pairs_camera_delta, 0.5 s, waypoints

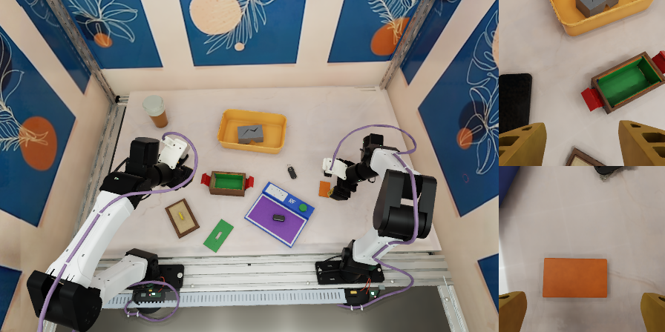R 286 57 1013, -46 30 83, 22 -87 44, 77. L -199 6 883, 38 -16 91, 86 44 -28, 51. Camera 961, -2 -51 -86

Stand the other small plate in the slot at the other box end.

R: position x=-2 y=+17 z=+20 rotation rx=-0.5 ry=+0.1 rz=-0.1 grip=+1 | L: position x=+0 y=+0 z=+0 grip=+1
